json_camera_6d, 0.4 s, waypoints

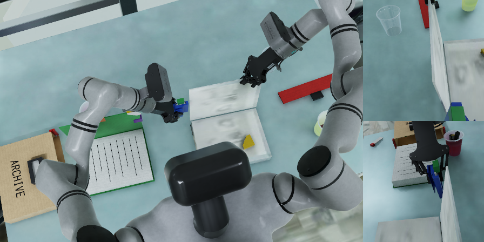R 178 -116 1115, -60 52 61, -21 -84 50, 3. L -13 -33 1139, 56 11 82, 22 94 -27, 22. Camera 1194, 0 -36 -93
{"right": {"position": [0.178, -0.116, 1.115], "rotation": [-0.772, -0.171, -0.612, -0.213, -0.837, 0.503], "gripper": 0.003}, "left": {"position": [-0.013, -0.033, 1.139], "rotation": [0.797, -0.333, -0.504, 0.219, 0.937, -0.273], "gripper": 0.022}}

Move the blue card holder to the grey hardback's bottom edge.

{"right": {"position": [0.184, -0.089, 1.102], "rotation": [-0.743, -0.065, -0.666, -0.214, -0.920, 0.328], "gripper": 0.000}, "left": {"position": [-0.011, -0.030, 1.148], "rotation": [0.798, -0.336, -0.500, 0.222, 0.936, -0.275], "gripper": 0.000}}
